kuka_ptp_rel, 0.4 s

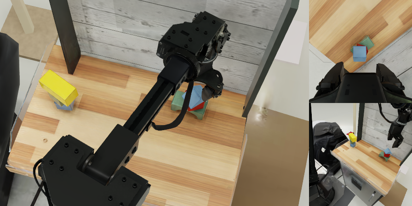R joints -18 18 -5 1 75 -154, 355 -110 133, 2 0 -100, 69 72 2, 55. Camera 6 -120 846, 38 9 -92, 23 -97 0

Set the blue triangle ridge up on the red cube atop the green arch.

PTP_REL {A1 0.01, A2 0.09, A3 -0.02, A4 0.00, A5 -0.04, A6 0.00}
GRIP(55.7)
